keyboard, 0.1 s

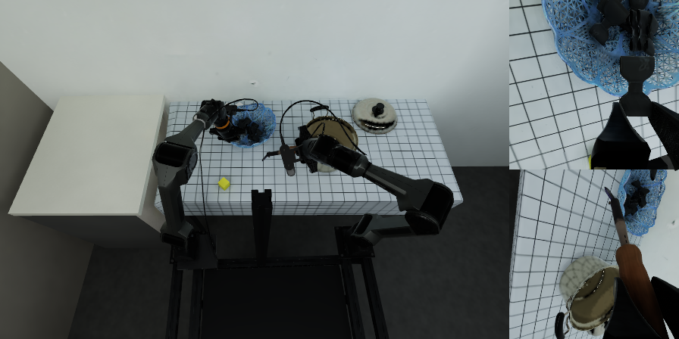R 134 743 454, -14 83 53, -27 -55 79, 30. L -102 892 594, 23 96 14, 96 -20 -18, 33. Camera 1008, -2 89 46, 100 2 0

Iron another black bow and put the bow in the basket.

R> x30 L> d2 f3 w11 i1 q2 x33
